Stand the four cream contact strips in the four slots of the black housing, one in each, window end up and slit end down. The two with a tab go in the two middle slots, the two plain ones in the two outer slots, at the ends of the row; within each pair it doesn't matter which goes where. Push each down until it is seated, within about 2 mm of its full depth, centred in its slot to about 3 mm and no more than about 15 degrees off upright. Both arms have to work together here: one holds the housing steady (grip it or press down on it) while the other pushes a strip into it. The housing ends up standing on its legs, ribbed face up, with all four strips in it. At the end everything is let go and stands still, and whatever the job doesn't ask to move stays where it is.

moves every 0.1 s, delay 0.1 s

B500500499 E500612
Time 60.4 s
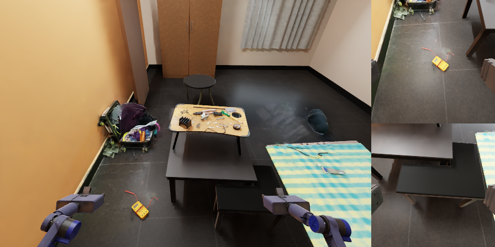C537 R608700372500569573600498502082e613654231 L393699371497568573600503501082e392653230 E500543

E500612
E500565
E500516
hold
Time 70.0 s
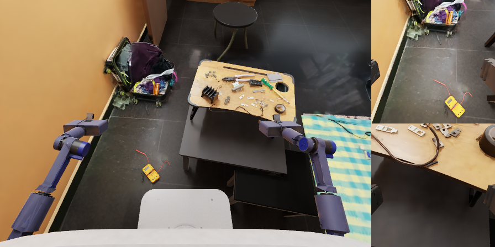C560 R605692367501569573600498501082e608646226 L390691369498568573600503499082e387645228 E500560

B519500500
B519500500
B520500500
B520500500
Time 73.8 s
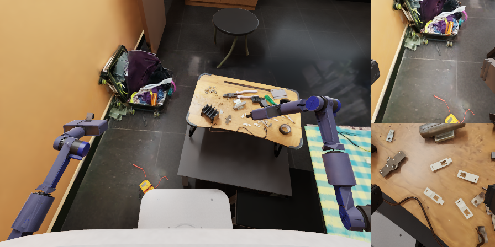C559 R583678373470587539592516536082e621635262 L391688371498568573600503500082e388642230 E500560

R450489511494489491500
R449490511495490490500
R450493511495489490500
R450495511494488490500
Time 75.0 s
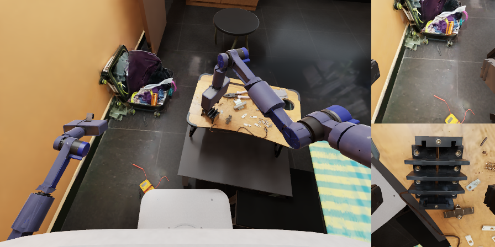C559 R534679383500600500566500575082e577597307 L391688371498568573600503500082e388642230 E500560

hold
hold
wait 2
R500504501
R500508502500501501500
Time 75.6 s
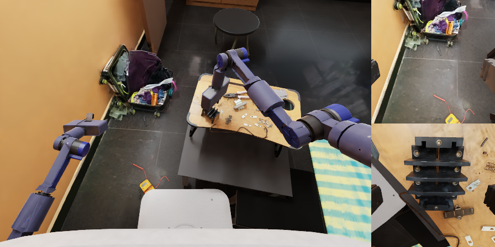C559 R534679383500600500566500576082e576596307 L391688371498568573600503500082e388642230 E500560

R500512502
R501515502500501500500
R500514501
R500513500
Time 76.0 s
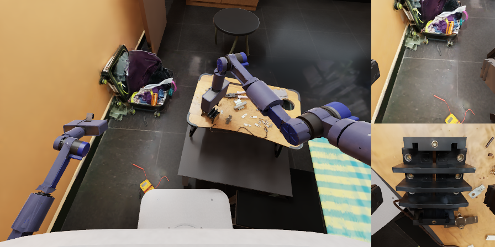C559 R534685384500600500567500575082e575594308 L391688371498568573600503500082e388642230 E500560

R500510500
R500506500
R500503500500500500493
R500501500500500500493
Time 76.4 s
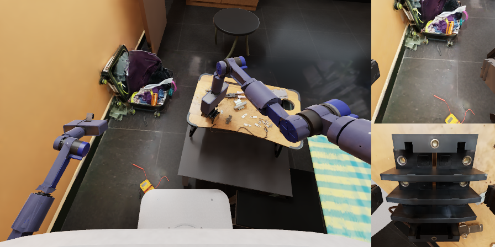C559 R534689384500600500567500574079e573592309 L391688371498568573600503500082e388642230 E500560

R500500500500500500486
R500500500500500500486
R500500500500500500492
R500500500500500500494
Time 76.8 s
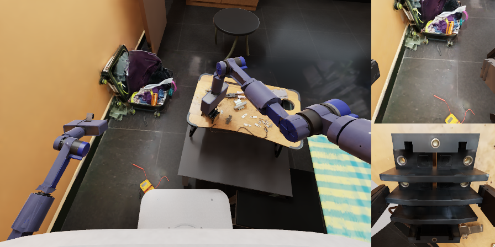C559 R534689384500600500567500574069e573592309 L391688371498568573600503500082e388642230 E500560

R500500500500500500494
R500500500500500500494
R500500500500498500504
R500500500500496500500
R500500500500491500500
R500500500500487500500
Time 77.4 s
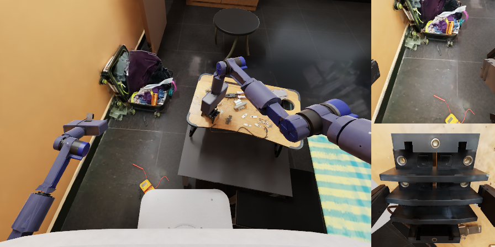C559 R534689384500600500561500580069e573592309 L391688371498568573600503500082e388642230 E500560

R500500500500486500500
R500500500500484500500
R500500500500484500500
R500500500500485500500
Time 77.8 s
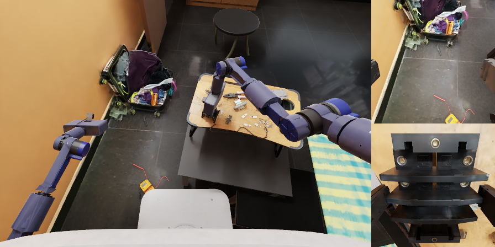C559 R534689384500600500543500590069e573592309 L391688371498568573600503500082e388642230 E500560

R500500500500485500500
R500500500500485500500
R500499500500485500500
R500500500500486500500
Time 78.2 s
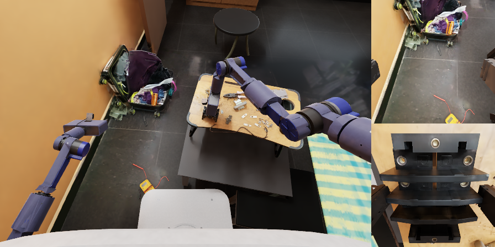C559 R534689384500600500518500598069e573591309 L391688371498568573600503500082e388642230 E500560

R500500501500490500500
R500500500500494500500
hold
hold
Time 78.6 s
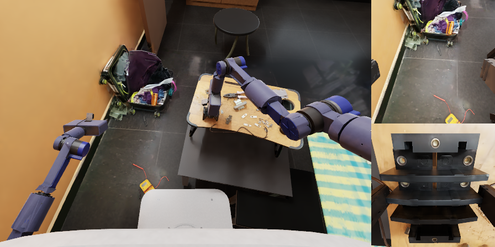C559 R534688384500600500508500600069e573591310 L391688371498568573600503500082e388642230 E500560

R499500500500500500514
R499499500500500500514
R500500500500499500507
hold
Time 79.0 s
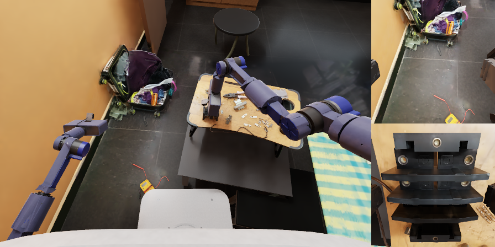C559 R534688384500600500507500600081e573591310 L391688371498568573600503500082e388642230 E500560

hold
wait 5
R500497500 L506497500499500498500
R500495500 L513493499498500496500
R501489500 L527488499496500492487
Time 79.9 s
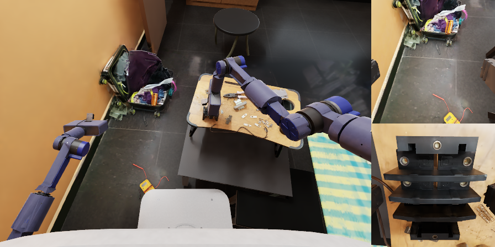C559 R534687385500600500507500600081e574592309 L393687370500570572600500500082e390642232 E500560

R502484500 L539482501494500489487
R510482500500499500493 L549479503494500488494
R517480500500499500493 L555479504494499487500
R528483500500499500486 L558481506493500486500
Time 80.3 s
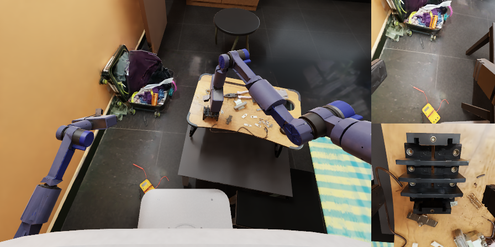C559 R537680385500600500506500600077e579596308 L410681371511575565599485501071e395642237 E500560

R537487499500498500486 L559483509494500487500
R545493498500499499486 L559484510494500488500
R548496499500499499486 L560486510494500488500
R550501499500499500486 L560487512495500488500
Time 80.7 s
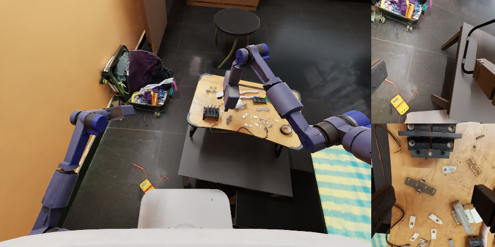C559 R553675384500600500504500600058e592603306 L435674374525577558594466504070e408641248 E500560

R551505499500499500486 L560489512495500489500
R549510498500499500486 L560490513494500489500
R546514498500499500486 L561491513494500488500
R541522499500499500486 L560491513495500488500
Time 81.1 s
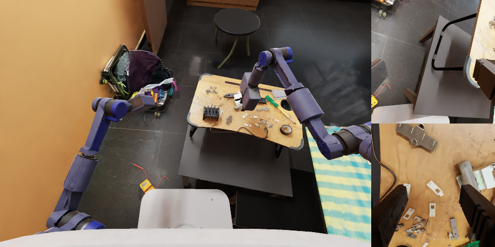C559 R576679383500600500501500600036e607608302 L465669380541577550585449509070e422636259 E500560

R535528499500499500486 L560494513495500489500
R525529498499499500486 L560495513494500488500
R517528499500499500490 L560495514494500488500
R509521500500500500495 L559497514494500488500
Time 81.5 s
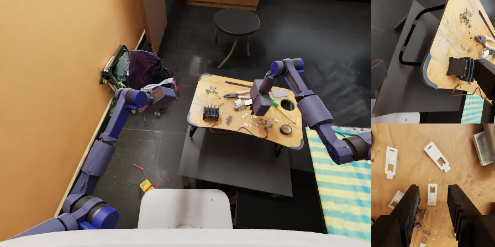C559 R588690383500600501499499600019e612610300 L491668385554572543575436515070e431629269 E500560

R505515499 L559498513494500487500e510481527
R502507500 L558500512494500487500e508479529
L556503512494500487500
L550503510494500489500
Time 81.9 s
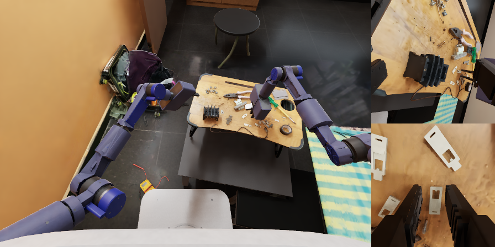C559 R589695382500600499499501600018e612611299 L514669389566565537563425521070e436621279 E500560

L544504509496500492500
L530503507498500495500
L518501504
L509500502
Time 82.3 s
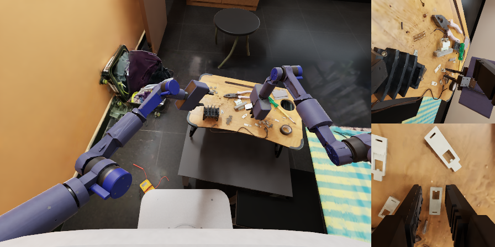C559 R589695382500600499499501600018e612611299 L530672392572560534554420526070e442611288 E500560

L503499500
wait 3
R500501500
R500502501500502500500
R500503501501503500500
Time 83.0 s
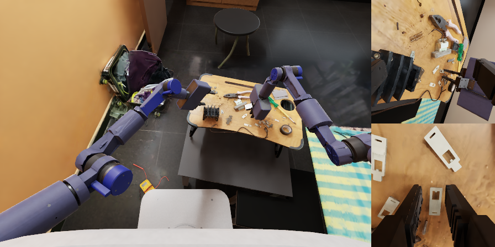C559 R589695382500600499500501600018e612611299 L531671393572560534554420526070e442609290 E500560

R500503501501503500500
R501503501
R500504500
R500504500
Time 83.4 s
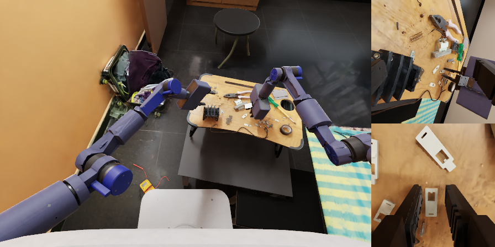C559 R589696384500600501503499600018e611611299 L531671392572560534554420526070e442609290 E500560

R500504500
R500503500
R500503500
R501503500
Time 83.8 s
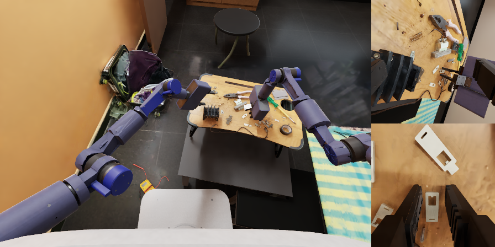C559 R589698383500600501503499600018e611611299 L531671392572560534554420526070e442609290 E500560

R501503500
R500504500
R500504500
R500503500
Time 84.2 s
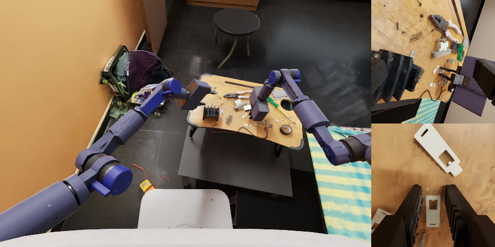C559 R589699383500600500503500600018e610611299 L531671392572560534554420526070e442609290 E500560

R500503500
R500504499
R500504500
R500500500
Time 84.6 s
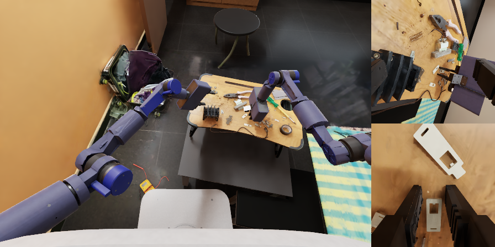C559 R589700383500600500503500600018e610611300 L531671392572560534554420526070e442609290 E500560

R500500500
hold
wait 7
R500501500500500500493
R500501500500500500493
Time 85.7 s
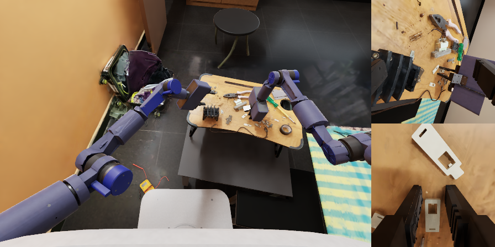C559 R589700383500600500503500600015e610611300 L531671392572560534554420526070e442609290 E500560

R500500501500500500490
R500500501500500500491
R501500501500500500493
R501500500500500500495
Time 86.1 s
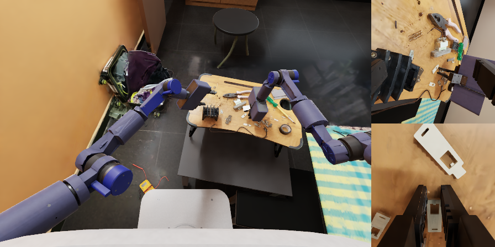C559 R588700383499600500503500600011e609611300 L531671392572560534554420526070e442609290 E500560

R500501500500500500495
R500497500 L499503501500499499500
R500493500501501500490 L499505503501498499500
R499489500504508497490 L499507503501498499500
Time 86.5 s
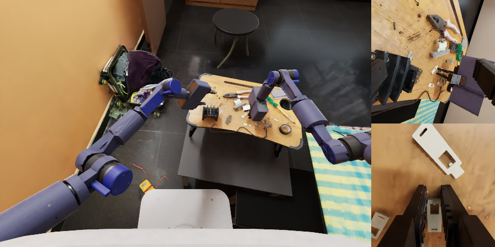C559 R588700384499600501504499600011e610611299 L531671393572559535553419526070e442609290 E500560

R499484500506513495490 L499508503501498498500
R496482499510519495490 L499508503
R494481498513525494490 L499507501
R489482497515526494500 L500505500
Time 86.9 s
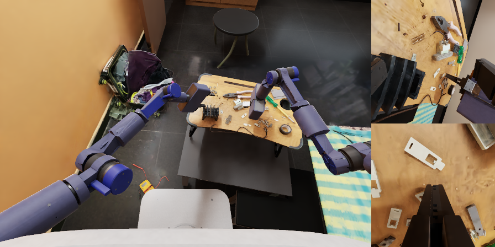C559 R587691384510598514534483593000e610618292 L531676393573558537551418526070e442609290 E500560

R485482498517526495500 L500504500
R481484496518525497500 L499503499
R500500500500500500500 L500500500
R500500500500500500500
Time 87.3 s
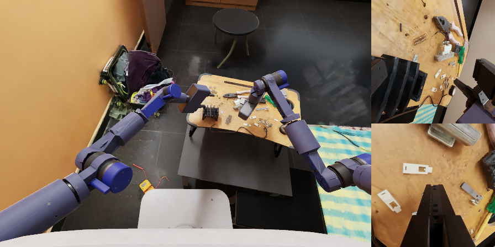C559 R582686383520594528556466576000e607624285 L531677393573557537551418526070e442609290 E500560

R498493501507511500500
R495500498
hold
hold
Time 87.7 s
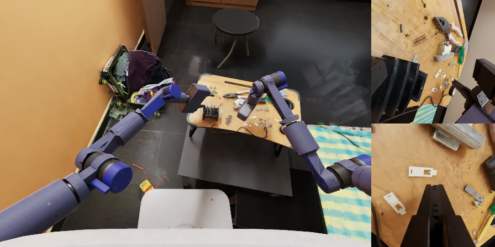C559 R581685383521593530559464572000e607625285 L531677393573557537551418526070e442609290 E500560

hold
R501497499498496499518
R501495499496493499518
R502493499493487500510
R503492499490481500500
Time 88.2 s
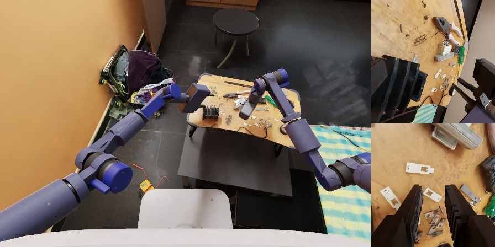C559 R582683383518595526549468581017e609623287 L531677393573557537551418526070e442609290 E500560

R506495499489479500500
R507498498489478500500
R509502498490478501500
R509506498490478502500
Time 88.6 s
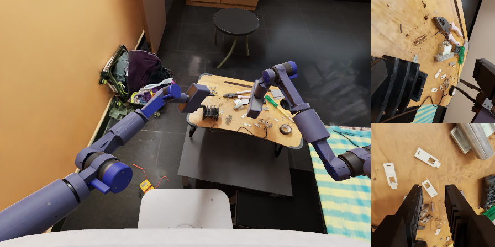C559 R584682382512598517522481596017e613618292 L531677393573557537551418526070e442609291 E500560

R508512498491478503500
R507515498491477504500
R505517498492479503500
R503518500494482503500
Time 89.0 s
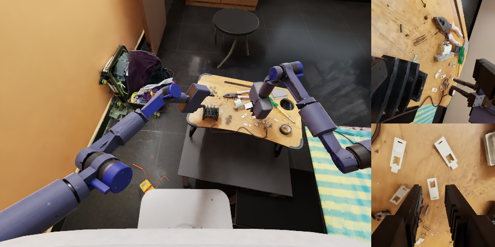C559 R588689381504600504483497598017e616613296 L531677393573557537551418526070e442609290 E500560

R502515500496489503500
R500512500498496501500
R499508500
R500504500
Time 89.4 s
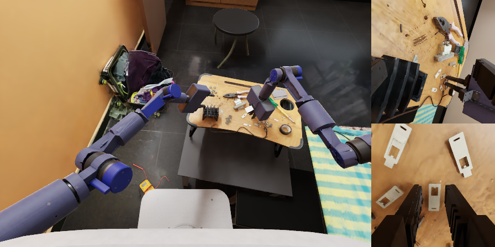C559 R588694381501600500473500596017e615611298 L531677393573557537551418526070e442609290 E500560

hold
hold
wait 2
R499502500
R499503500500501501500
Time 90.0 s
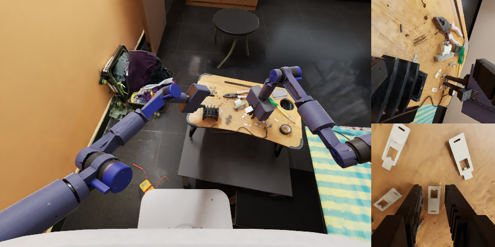C559 R588695381501600500472500596017e615611298 L531677393573557537551418526070e442609290 E500560

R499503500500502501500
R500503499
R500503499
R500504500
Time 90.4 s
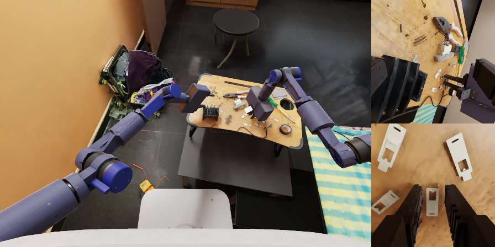C559 R588696381500600500473500596017e614611298 L531677393573557537551418526070e442609290 E500560

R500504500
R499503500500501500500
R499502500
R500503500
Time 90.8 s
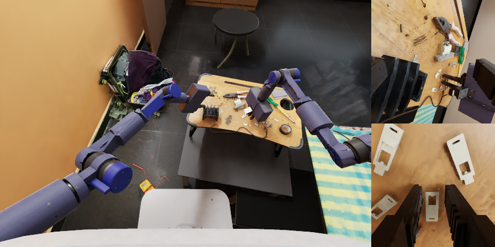C559 R588697381500600500474500597017e614611298 L531677393573557537551418526070e442609290 E500560

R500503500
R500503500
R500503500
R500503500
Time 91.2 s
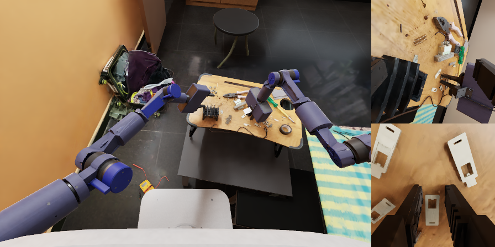C559 R588699381500600500475500597017e613611298 L531677393573557537551418526070e442609290 E500560

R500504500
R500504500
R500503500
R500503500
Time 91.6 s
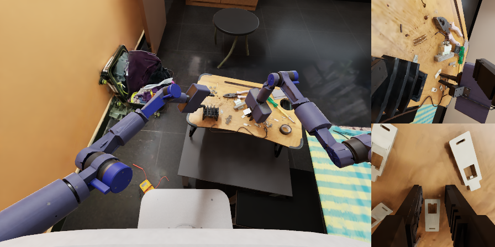C559 R588700381500600500475500597017e613612298 L531677393573557537551418526070e442609291 E500560

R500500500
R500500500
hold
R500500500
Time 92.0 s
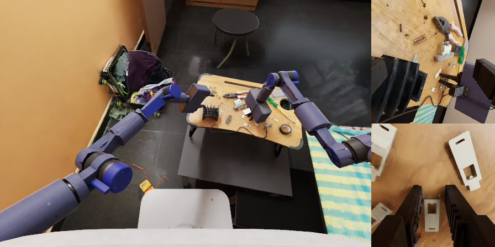C559 R588700381500600500475500597018e613612298 L531677393573557537551418526070e442609290 E500560

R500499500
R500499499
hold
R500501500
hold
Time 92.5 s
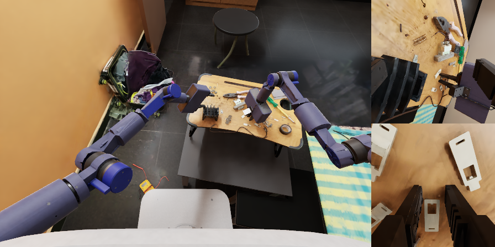C559 R588700381500600501474499597018e613612298 L531677393573557537551418526070e442609290 E500560

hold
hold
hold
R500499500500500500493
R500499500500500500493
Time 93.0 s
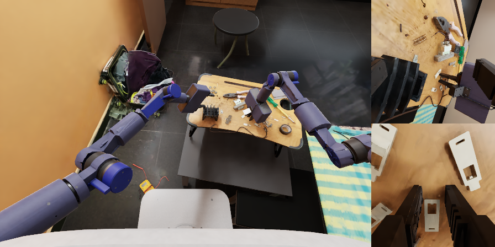C559 R588700381500600500475500597016e613612298 L531677393573557537551418526070e442609290 E500560

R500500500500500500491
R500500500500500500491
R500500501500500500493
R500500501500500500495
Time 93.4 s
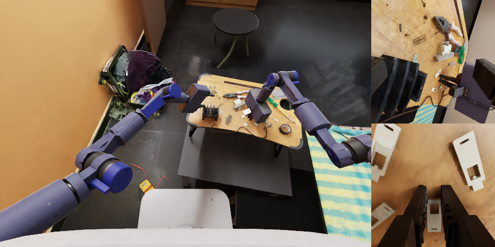C559 R588700381500600500475500597010e613612298 L531677393573557537551418526070e442609290 E500560

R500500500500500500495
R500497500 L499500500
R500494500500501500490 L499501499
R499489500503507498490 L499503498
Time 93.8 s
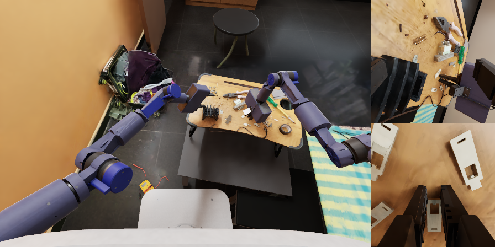C559 R587699381500600500475500597010e613613297 L531676394573557537551418526070e442609290 E500560

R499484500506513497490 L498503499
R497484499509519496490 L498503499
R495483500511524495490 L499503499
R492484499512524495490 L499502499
